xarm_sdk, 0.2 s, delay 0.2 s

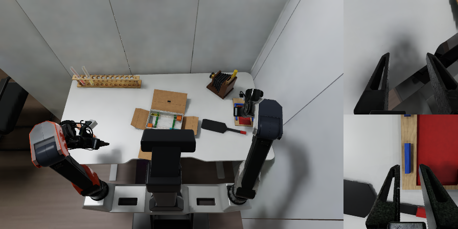R 397 -387 71, 43 -2 -90, -5 -100 0, 19. L 203 316 94, 29 -54 -79, -35 -83 44, 40. Camera -114 -35 986, 48 2 -88, 2 -100 -1
right.set_servo_cartesian([397.5, -387.0, 70.7, -179.7, -25.2, -2.9])
right.set_gripper_position(174)
left.set_servo_cartesian([203.4, 315.6, 94.3, 151.1, -25.3, -9.9])
left.set_gripper_position(359)

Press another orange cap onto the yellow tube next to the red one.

right.set_servo_cartesian([397.7, -386.9, 70.9, -179.7, -25.2, -2.9])
right.set_gripper_position(180)
left.set_servo_cartesian([218.8, 412.8, 54.7, 162.2, -51.6, -22.5])
left.set_gripper_position(395)
